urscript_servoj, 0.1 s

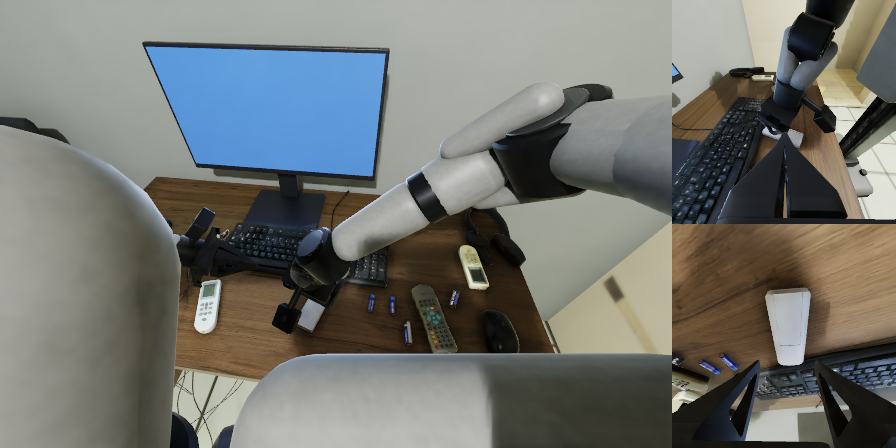R joints -75 -5 -107 -89 -10 36 -54, 381 104 54, 21 -12 -97, 48 88 0, 67. L joints -50 68 -87 -74 65 -53 -77, 373 227 165, -6 -96 -28, -100 6 1, 0. Torso joints 608. Base. Camera 63 61 597, 70 1 -72, 0 -100 -1
servoj([-1.3111, -0.0850, -1.8711, -1.5604, -0.1734, 0.6260, -0.9383]) # right
rq_move(65) # right
servoj([-0.8769, 1.1839, -1.5229, -1.2934, 1.1349, -0.9174, -1.3373]) # left
rq_move(255) # left
set_torso([0.608])
set_base([0.000, 0.000, 0.0000])

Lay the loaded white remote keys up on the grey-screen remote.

servoj([-1.3118, -0.0850, -1.8713, -1.5565, -0.1761, 0.6260, -0.9383]) # right
rq_move(61) # right
servoj([-0.8814, 1.2117, -1.5429, -1.3231, 1.1420, -0.9174, -1.3189]) # left
set_base([0.000, 0.000, 0.0003])
